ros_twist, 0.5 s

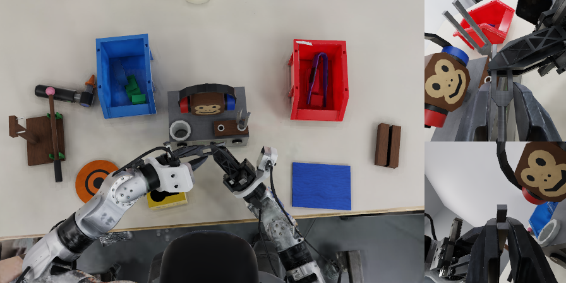R 284 -8 139, 66 64 40, 57 -8 -82, 7. L 276 16 140, 46 -81 -36, -82 -24 -52, 19. Camera 89 -1 922, 26 0 -97, -2 -100 0

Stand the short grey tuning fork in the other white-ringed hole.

right_twist: {linear: {x: 0.000, y: 0.000, z: 0.000}, angular: {x: 0.00, y: 0.00, z: 0.00}}
right_gripper: {position: 0.000}
left_twist: {linear: {x: -0.001, y: -0.001, z: 0.002}, angular: {x: 0.00, y: 0.00, z: 0.00}}
left_gripper: {position: 0.038}
